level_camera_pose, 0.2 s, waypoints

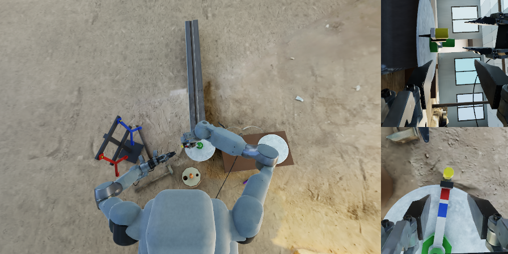R -38 1291 370, -33 94 0, -24 -8 97, 45. L -130 1334 316, 90 -8 43, -7 -100 -4, 46. Camera 1516, -1 93 36, 100 1 0
R490823343467594500476492597045 L468834329590492543493400496046

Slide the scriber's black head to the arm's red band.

R489826342463593502490494599045 L468834329590492543493400496047
